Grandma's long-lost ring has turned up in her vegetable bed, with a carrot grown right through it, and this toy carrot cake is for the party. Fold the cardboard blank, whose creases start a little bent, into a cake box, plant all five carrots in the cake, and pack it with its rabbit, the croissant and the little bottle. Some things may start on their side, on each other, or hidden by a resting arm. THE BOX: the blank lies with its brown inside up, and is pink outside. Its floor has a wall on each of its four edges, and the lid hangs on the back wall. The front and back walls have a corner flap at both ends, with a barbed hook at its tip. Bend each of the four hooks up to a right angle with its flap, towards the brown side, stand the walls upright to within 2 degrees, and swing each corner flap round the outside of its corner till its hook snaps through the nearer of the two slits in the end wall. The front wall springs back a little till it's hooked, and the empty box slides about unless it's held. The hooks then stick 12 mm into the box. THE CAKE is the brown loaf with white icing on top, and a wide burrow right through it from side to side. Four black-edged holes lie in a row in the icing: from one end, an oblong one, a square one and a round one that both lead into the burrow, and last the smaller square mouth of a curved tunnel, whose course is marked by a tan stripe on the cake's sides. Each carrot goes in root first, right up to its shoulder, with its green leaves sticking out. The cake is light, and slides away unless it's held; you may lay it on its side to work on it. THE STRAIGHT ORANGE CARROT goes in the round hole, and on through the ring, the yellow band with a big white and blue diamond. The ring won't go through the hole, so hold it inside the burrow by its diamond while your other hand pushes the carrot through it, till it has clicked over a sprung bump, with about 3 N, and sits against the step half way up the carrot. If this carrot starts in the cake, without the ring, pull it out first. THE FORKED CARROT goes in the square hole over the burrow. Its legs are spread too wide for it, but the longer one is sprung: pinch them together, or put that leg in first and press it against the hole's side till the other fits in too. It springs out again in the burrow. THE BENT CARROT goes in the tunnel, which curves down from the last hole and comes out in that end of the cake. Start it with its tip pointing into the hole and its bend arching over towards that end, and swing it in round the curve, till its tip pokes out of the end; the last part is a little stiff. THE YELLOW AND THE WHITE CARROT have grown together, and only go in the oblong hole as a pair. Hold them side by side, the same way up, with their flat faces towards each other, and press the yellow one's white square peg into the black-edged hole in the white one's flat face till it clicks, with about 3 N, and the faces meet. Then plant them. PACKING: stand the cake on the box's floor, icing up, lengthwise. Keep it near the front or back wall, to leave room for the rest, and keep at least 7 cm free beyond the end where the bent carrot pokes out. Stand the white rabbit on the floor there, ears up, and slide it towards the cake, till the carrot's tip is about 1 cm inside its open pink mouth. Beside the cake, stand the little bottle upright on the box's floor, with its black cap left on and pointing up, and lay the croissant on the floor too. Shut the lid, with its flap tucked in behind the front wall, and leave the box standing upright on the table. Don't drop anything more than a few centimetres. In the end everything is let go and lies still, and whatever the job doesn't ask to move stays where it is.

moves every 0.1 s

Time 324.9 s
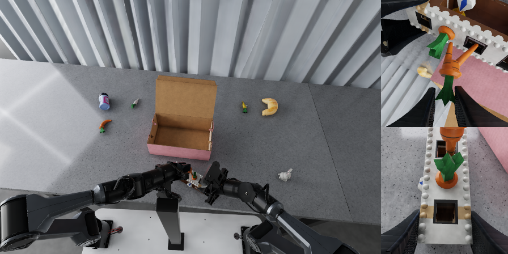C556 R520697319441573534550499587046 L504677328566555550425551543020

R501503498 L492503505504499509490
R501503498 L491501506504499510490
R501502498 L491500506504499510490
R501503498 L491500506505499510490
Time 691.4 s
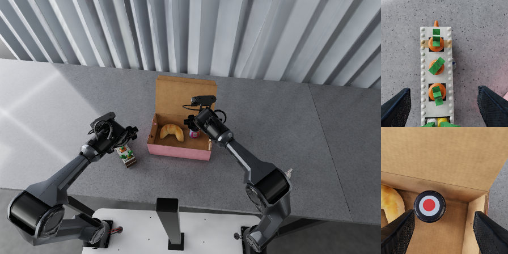C556 R520674375500582557600499502060 L439681353478591536580496560069

R543508471503516502500 L490500502502502507500
R529517481503512501500 L490500503502502507500
R515513491503507501500 L490499503502502507500
R504504499503502501494 L491499503501502506500
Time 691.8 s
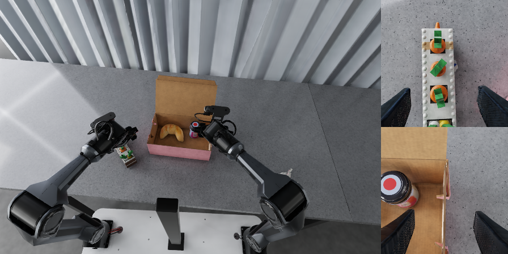C556 R530678367507581558599500488059 L438681353476590537580497560069

R500501501502500500494 L493499502501502505500
R499500501501499499489 L493499502501502505500
R499500501501499499489 L493499502501502505500
R499500501500499499489 L493499502501502505500
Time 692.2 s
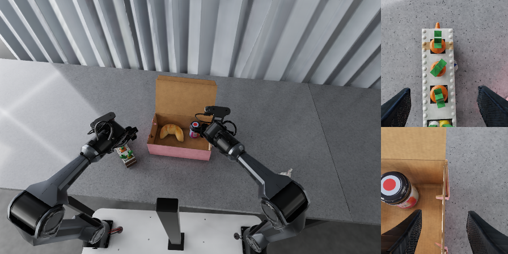C556 R530677368507581558599500488044 L438681353476590537580497560069

R499500501500499499491 L493499502501502505500
R498500501501499499495 L494499502501501504500
L496499501501501503500
L498500500
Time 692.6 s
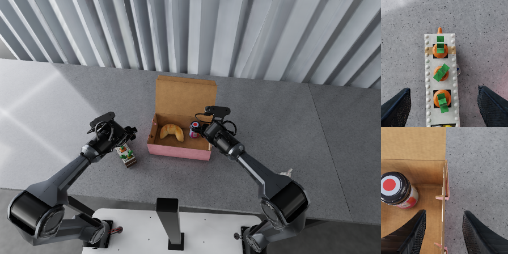C556 R530677368507581559599500488037 L437681354474589538581499559069

hold
hold
hold
hold
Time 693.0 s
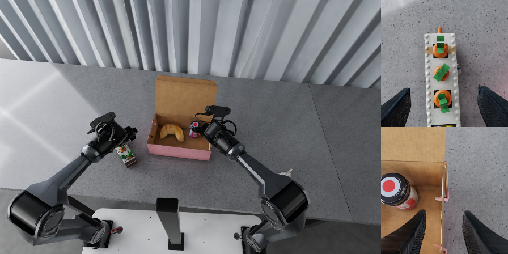C556 R531677368507580559599500488037 L437682354473589538581500558069

hold
hold
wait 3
R500506500
R500511500
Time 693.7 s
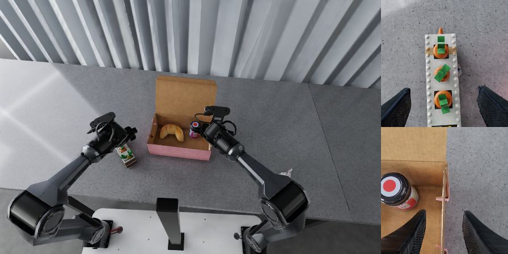C556 R530678368507580559599500489037 L436682354473588538581500558069

R499520500
R499527501499500500500
R499524501
R499518501
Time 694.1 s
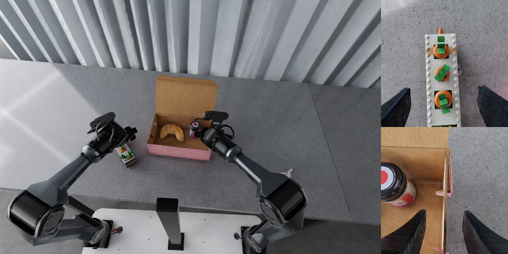C556 R530685368507580559599500489037 L436682354473588538581500558069

R499509500499500500495
R500504500499500500495
R500502500499500500490
R500502500499500500490
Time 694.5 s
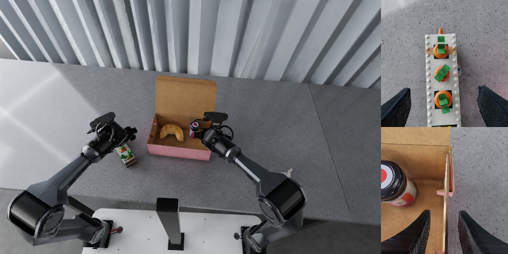C556 R530686368506580559599500489024 L436681354473588538581500558069

R500502499499501500490
R500502499499501500490
R500502499499500500490
R501503499499500500492
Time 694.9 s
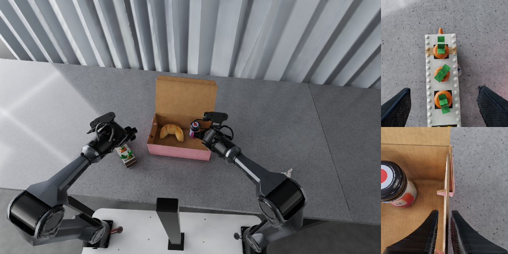C556 R530686368506580559599500489011 L436681354473588538581500558069

R501502499499500500494
R500502499499501500495
hold
hold
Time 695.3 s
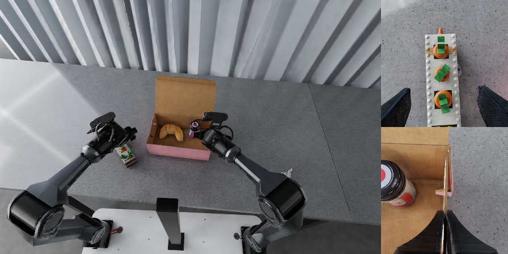C556 R530686368506580559599500489002 L436681354473588538581500558069

R501502500
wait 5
R501501502499498499500
R501501504500496499500
R503501510500491499500
R504501515500485499500
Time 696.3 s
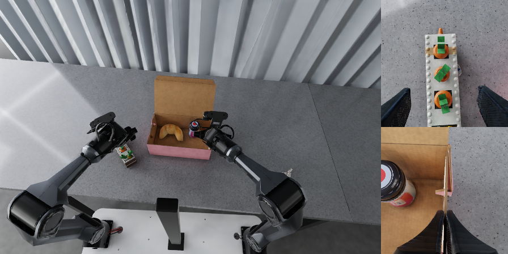C556 R530686370503580559600500494002 L436681354473588538581500558069

R504500519500481499500
R503500520500480499500
R502500521501479499500
R501500521501479499500
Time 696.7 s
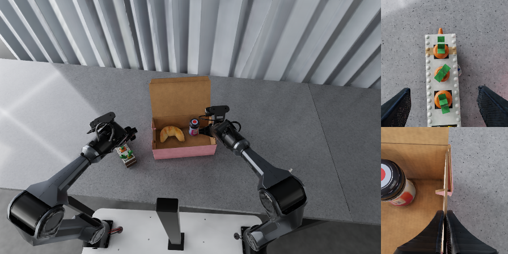C556 R532686376492581558599500514002 L436681354473588538581500558069

R499500521501478499500
R498500520501478499500
R496500520502478499500
R495500519502478500500
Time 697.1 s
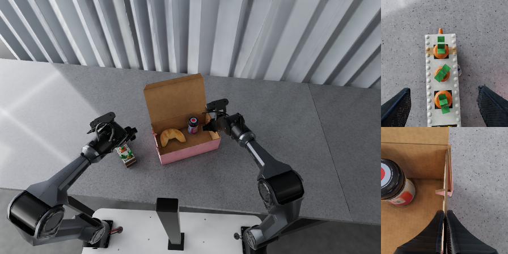C556 R531686383479581555593500536002 L436681354473588538581500558069

R494500519502478500500
R495500518501479500500
R494500516501479500500
R493500515501479500500
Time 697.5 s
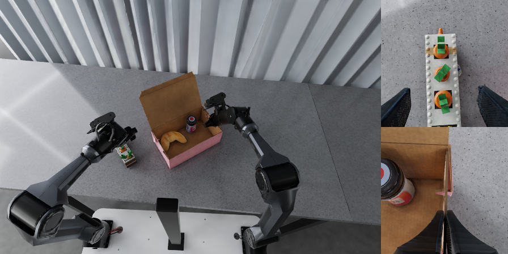C556 R530686389468581549583500555002 L436681354473588538581500558069

R492500513501480500500
R491499511501481501500
R493500507500485501500
R494499503500489502500
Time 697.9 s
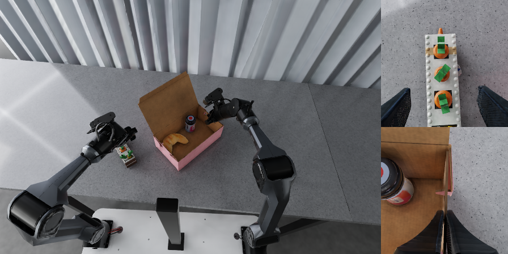C556 R528686394461581543573499569002 L436681354473588538581500558069

R496500500500493502500
R496499498500495502500
R496500497500497502500
R496500497500497502500
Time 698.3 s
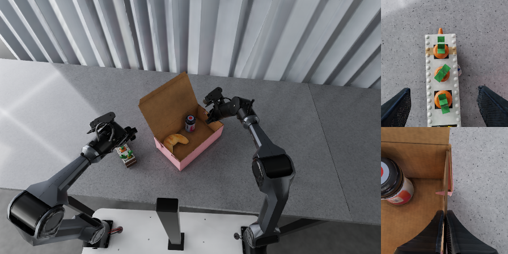C556 R528686394460581542571499570002 L436681354473588538581500558069

R497500497500497502500
R496500496500497502500
R497500496500497502500
R496500497500497502500
R497500497500497502500
R497500496500497502500
R496500496500497502500
R496500497500497502500
R497500497500497502500
R497500496500497502500
R497500496500497502528
R497500497500497502528
R496497497500499503516
R495489499502501505500
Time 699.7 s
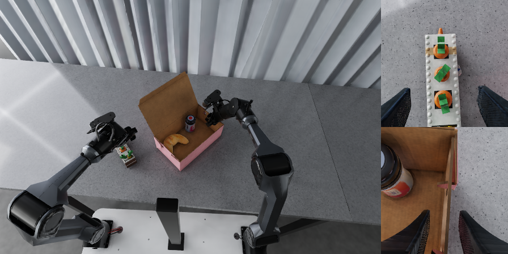C556 R529690393461584539568498573029 L436681354473588538581500558069

R495485499502501506500
R495485499502501506500
R494484500503501506500
R494482499503501506500
R494479499502501506500
R497464499502502506515 L499503501
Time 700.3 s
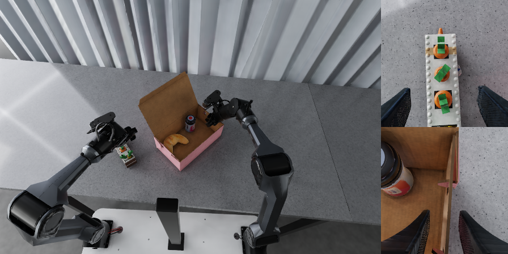C556 R529690393461584538568498573033 L436682354473588538581500558069

R499449498503503506515 L499506501
R520447495502510506507 L498514502500499500500
R541451491502516506500 L497521503
R559459485502522505500 L497527504500498500500
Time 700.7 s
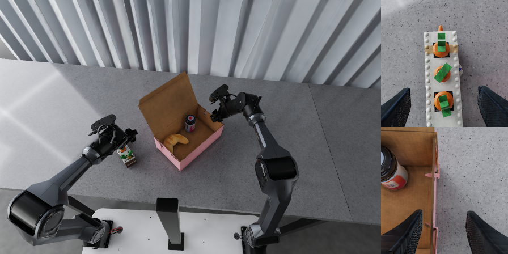C556 R538680391466585541575498566044 L436685354473588539581499558069

R566467480501524505500 L496531504499497500500
R567475473501526505500 L496529504499497500500
R566478469501526505500 L496526504
R563482465501527505500 L497518503
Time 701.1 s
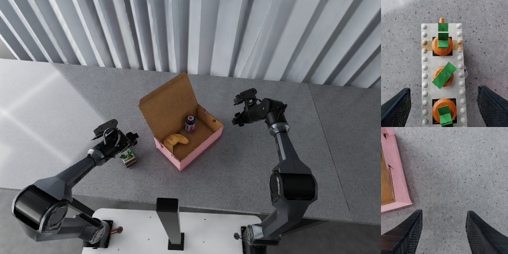C556 R562676382480586546590499543044 L436693355473588539580499560069

R562483463502527504500 L498511502
R559488459502528504500 L498507501
R556491456503528504500 L497505500
R552495452503528503500 L497505499498498501460
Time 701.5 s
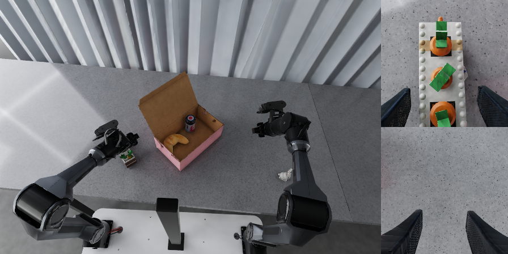C556 R583674365495587548599499513044 L436694355473588539580498560062

R549498450503529503500 L497505499498498501460
R545502447504529503500 L497505499498498501460
R543506444504530502500 L497505499498499500460
R537510443504530502500 L497505499498499500460
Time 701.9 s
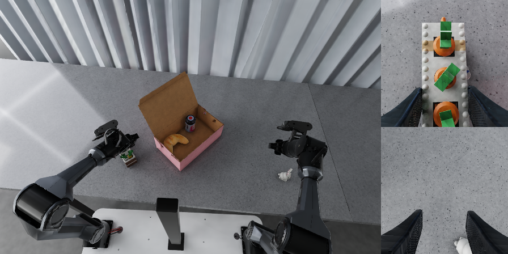C556 R598675344512587547598498480044 L436694355473588539580498560046

R533513444503529502500 L498505499498499501460
R523512457503524502500 L498504499
R515510470503518502500 L498504499
R508506487503510502500 L497495499
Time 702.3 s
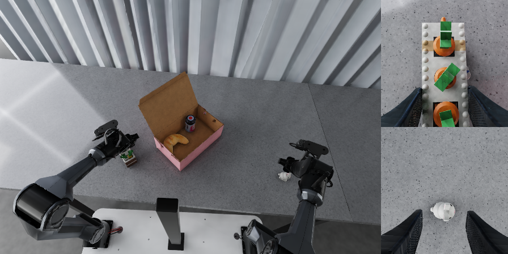C556 R606678328524587543590497456044 L436694355473588539580498560046

R504503498504505501500 L497487499
R501502504503502501500 L497486499
R500502506503501502500 L498485501
R500502507503501502500 L499488502
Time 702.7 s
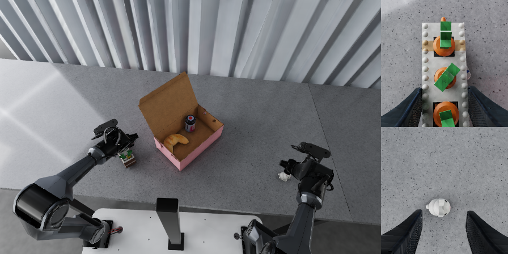C556 R606679326525587543589497454044 L435693354471589536580502560046

R499502507503501502500 L499490503
R499502507503501502500 L499492503
R499502507503500502500 L499492503
R499502507503500502500 L499492503
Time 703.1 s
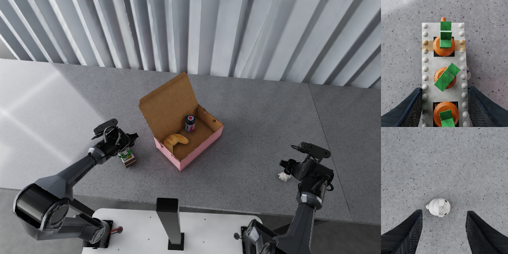C556 R606679326525587543588497453044 L435693354471589536580502560046

R499502507503500502500 L499492503
R499502507503500502500 L499492502
R499502507503500502500 L499492503
R499501507503500502500 L499493502
R499501507503500502500 L499494502
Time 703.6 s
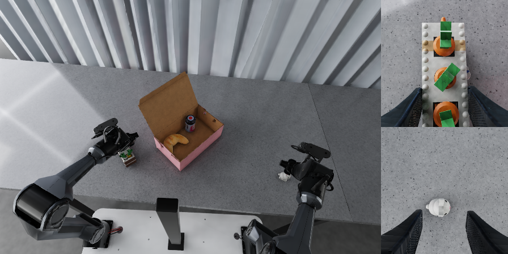C556 R606679326525587542588497453044 L435692355471589537580501560046

R499502507503500502500 L499494502
R499502507503500502500 L499494502
R499501507503500502500 L499494502
R499501507503500502500 L499495501
R499502507503500502500 L499495501
R499501507503500502500 L499495501
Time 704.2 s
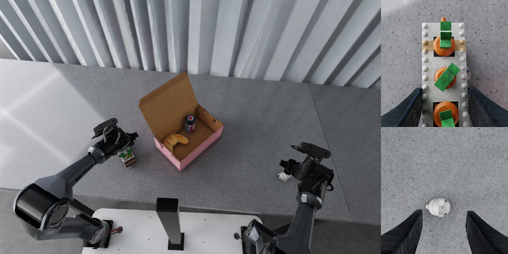C556 R606679326525587542589497454044 L435692355471589536580501560046

R499502507503500502500 L499496501
R499501507503500502500 L499496501
R499501507503500502500 L500496501
R499502507503500502500 L500496501
R499501507503501502500 L500496501
R499501507503500502500 L499496501
R499501507503500502500 L499496501
R499501507503500502500 L500496501
R499502507503500502500 L500497501
R499501507503500502500 L500497501
R499501507503500502500 L500497501
R499501507503500502500 L500498501
R499502507503501502500 L500498500
R499501507503500502500 L499498500
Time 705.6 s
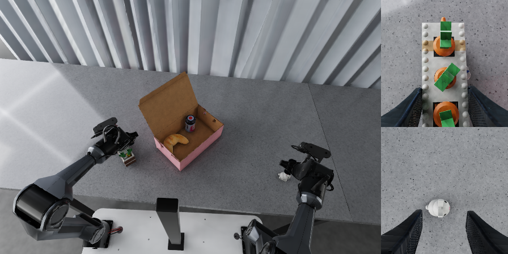C556 R607678327526587543588497453044 L435691355471589537580501560046

R499502506503500502500
R499502506502500502500
R498502506
R499502505
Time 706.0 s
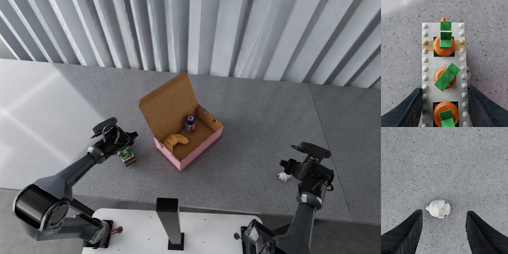C556 R607678327525586544589497454044 L435691355471588537580501560046

R499502505
R499502505
R498502505
R498502505
R499502505
R499502504
R499502504
R499502504
R499502504
R499502504
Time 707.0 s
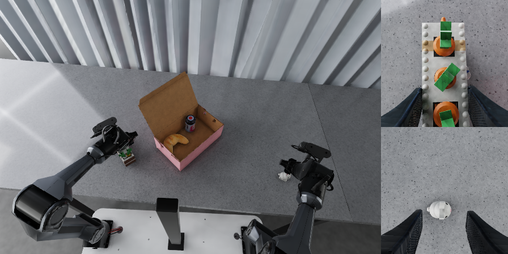C556 R607678327525586544588498453044 L435691355471588537580501560046

R499502503
R500503502
R500503502
R500503502
R500503501
R500502501
R500502501
R500506502 L502495497500504500490
R500510503 L503490493500508500490
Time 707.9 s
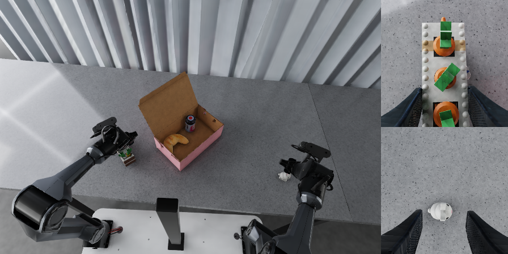C556 R607679328525586545589499454044 L435689354473588538581500558046

R501518504500501501500 L507479484501519500490
R502525506 L511471477501528500490
R502529506 L518468470500536501490
R502530507500502501500 L524469467500539502490
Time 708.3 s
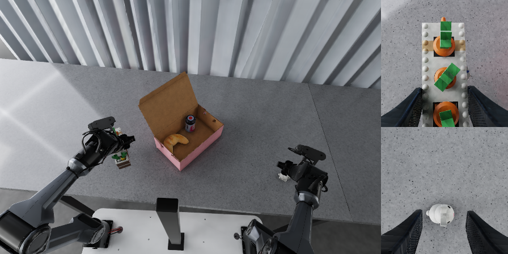C556 R607687329525586544588499453044 L438678347485588546595499532046

R502524506 L532473468500540501490
R502517505 L540475471501541500490
R501509503 L550477477501541499490
R500504502 L556477482502541498490
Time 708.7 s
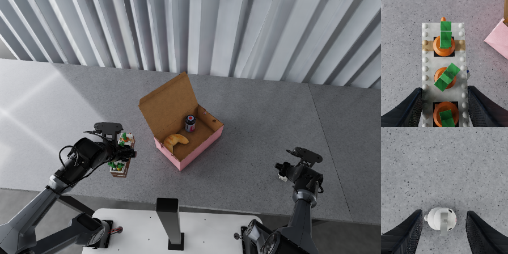C556 R608692330525586544587500452044 L447670335505588547599501488046

R500502501500500500462 L562481489502541498490
R500502501500500500462 L566485493503541497490
R500502501500500500478 L568488501502541496490
R499502501 L571492507501541496490
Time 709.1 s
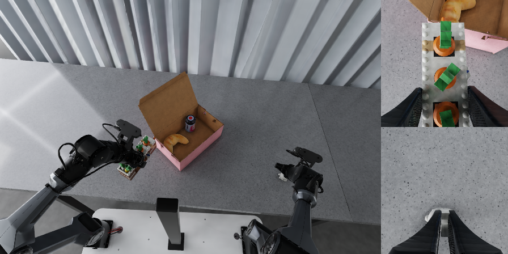C556 R608692330525586545587500451007 L462664331524588541584503446046

R499502501 L574493519501530495490
R499502501 L576492527501519495490
L575492536501508494490
R499501501499500500506 L572493542501503493490
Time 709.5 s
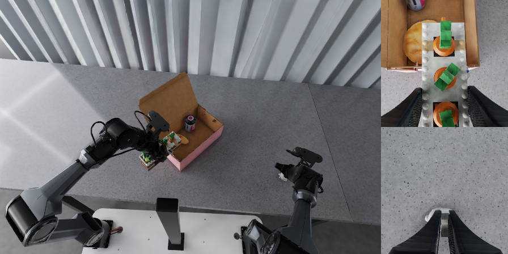C556 R608692330525586545587500451007 L482663339531589534569503428046

R499500500499499500500 L567494547501500492490
R500498500499497500500 L564494549501499492490
R499498500499484500500 L555493544501499492490
R498499500499471499500 L548492537501500493490
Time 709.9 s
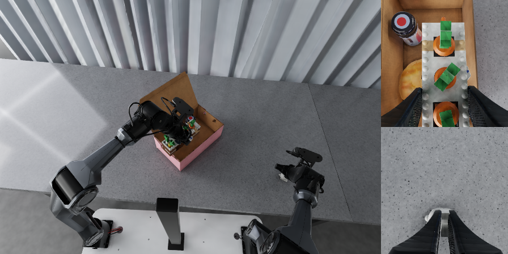C556 R608692330522586546591499459007 L500665354530589533570503428046

R497499501499462499500 L534490522501500493490
R495499501499458500500 L524488510502500493490
R493499501499456501500 L516487501502500492490
R490499501499455502500 L512485496501501493490
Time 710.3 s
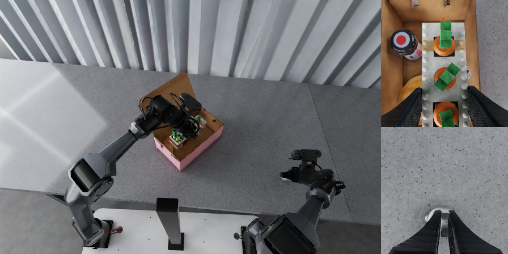C556 R609691330502587550600496503007 L505666360530589534570503429046

R489500501499464503500 L511485496501501493490
R488501500500474504500 L511485495501501493490
R488502499500486506500 L510486494501501493490
R488502498500493506500 L509487494501501493490
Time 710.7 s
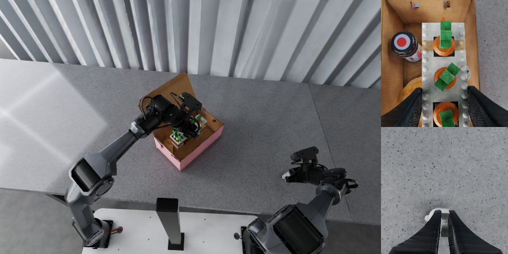C556 R609691331491587549596493529007 L505666360531589534570503429046

R488502498500497506500 L509487494501501493490
R488502498499498507500 L509487494501501493490
R488502498499498507538 L509487494501501493490
R488502498499498507538 L510487494501501493490
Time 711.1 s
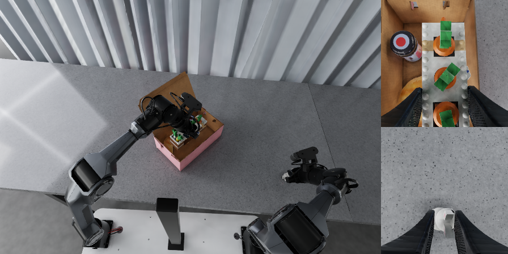C556 R609692331490587548595494530030 L505666360531589533570502429046

R488501498500498506524 L509487495501501494490
R487499499501498506505 L507488497502500495490
R487499499501499506500 L506489498502500495490
R488499499501499506500 L506489498502500495490
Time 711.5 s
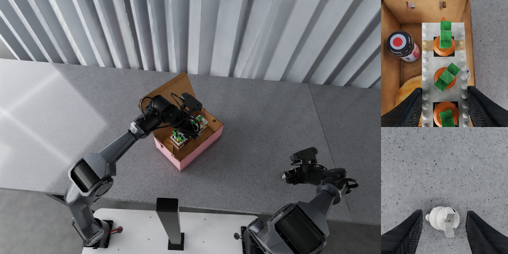C556 R609693330490588547595494530044 L506665359532589533570501428046

R488498499501499506500 L506490499502500495490
R488497500501499506500 L506491499502500495490
R488497500501499506500 L506491499502500495490
R488497500501499506500 L506490499502500495490
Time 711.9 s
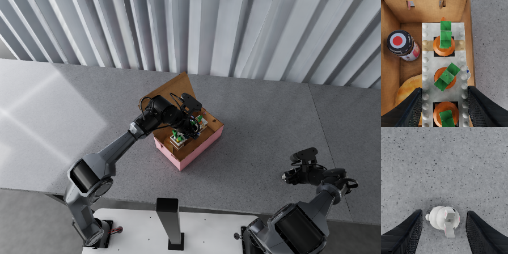C556 R609693330490588547595494530044 L505665359532589533570501428046

R488496500501499506500 L507490500502500495490
R488485500502500505500 L507490500502500495490
R488474500503502503500 L507490500502500495490
R488469500502512505500 L507490500502500495490
R487468500501520507500 L507489500502500495490
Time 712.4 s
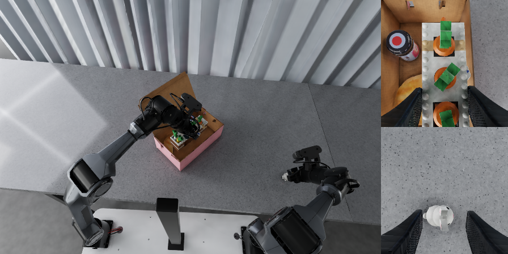C556 R610687330496587549597493522044 L506665358533589532570501428046

R488478500502533508500 L506490501502500496490
R490486500503542507500 L505491501502500496490
R493492500504549506500 L504492501502500497490
R495496499504552505500 L504493501502500497490
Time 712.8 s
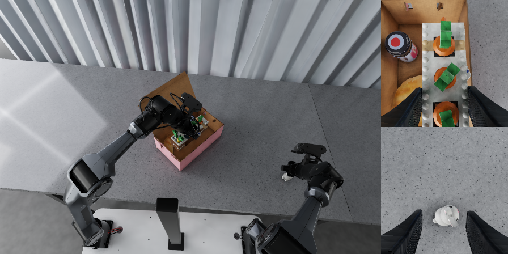C556 R608683330514587547597497477044 L506665358533589532570500428046

R498498498504550504500 L504493502502500497490
R500497498504537503500 L504493502502500497490
R503496497503538501500 L504493502502500497490
R504496497502542500500 L504493502502500497490
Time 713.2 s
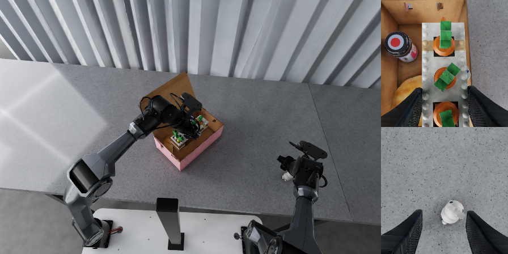C556 R607684330531587539577501436044 L506665358534588532570500428046

R505496495501549500500 L504493502502500497490
R507492495504545498500 L503494501
R507488494506537496500 L502495501
R507489493504523495500 L501497501
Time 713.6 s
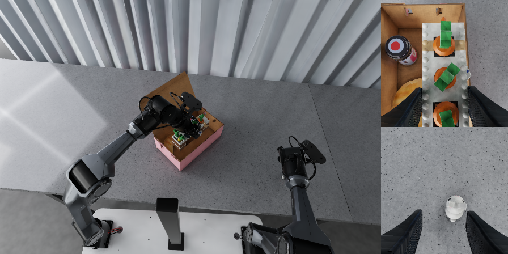C556 R606683330545585526540507409044 L507664358535587533570499428046

R508491493501513495500 L501498500
R508493493498506495500
R509494493496503495500
R509495493496502495500
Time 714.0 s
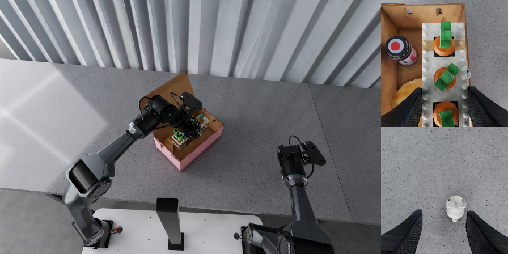C556 R606682330547585525533509406044 L507663358535587533570499428046

R509495493496501495500
R509495492496501495500
R509495492496501495500
R509495493496501495500
R509495493496501495500
R508495492496501495500
R508495493496501495500
R509495493496501495500
R509495492496501495500
R509495492496501495500
R509495492496501495500
R509495492496501495500
R508495493496501495500
